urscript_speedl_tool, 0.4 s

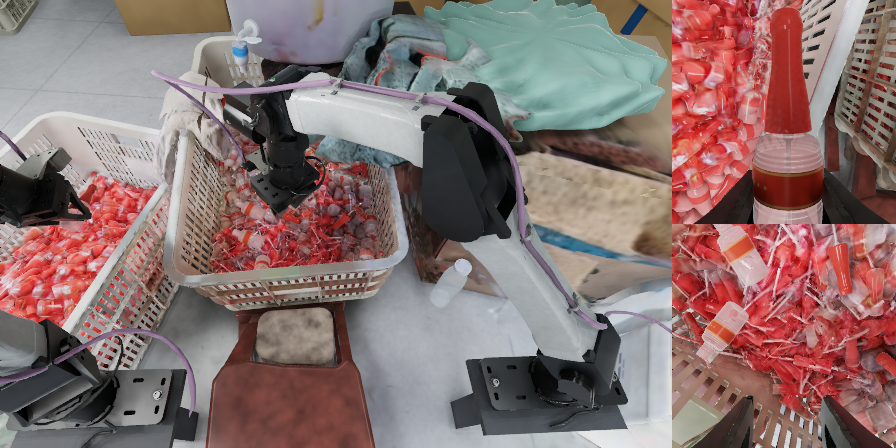R -77 508 381, -10 100 2, 72 6 69, 35. L -447 504 351, 19 95 26, 97 -23 11, 29. Camera 912, 3 82 56, 100 -3 0

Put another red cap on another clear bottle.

speedl(in_tool([0.012, 0.039, 0.095, -0.28, 0.08, -0.37]), a=5) # right
rq_move(159) # right
speedl(in_tool([0.038, -0.101, 0.059, 0.18, -0.10, -0.40]), a=5) # left
rq_move(255) # left
